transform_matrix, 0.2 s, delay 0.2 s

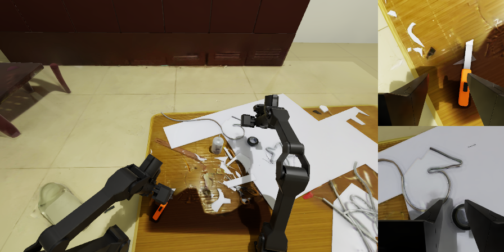R 543 -332 157, 59 4 -81, -3 -100 -7, 26. L 195 168 126, 34 -9 -94, -40 -92 -5, 46. Camera -93 16 817, 68 0 -73, 1 -100 1
right matrix: 0.806 -0.032 0.591 0.543 -0.069 -0.997 0.041 -0.332 0.587 -0.074 -0.806 0.157; gripper: 0.026
left matrix: 0.853 -0.397 0.339 0.195 -0.390 -0.916 -0.093 0.168 0.348 -0.053 -0.936 0.126; gripper: 0.046

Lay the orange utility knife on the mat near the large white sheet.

right matrix: 0.807 -0.032 0.590 0.544 -0.070 -0.997 0.041 -0.332 0.587 -0.074 -0.807 0.157
left matrix: 0.852 -0.502 0.149 0.168 -0.497 -0.865 -0.072 0.149 0.165 -0.012 -0.986 0.056
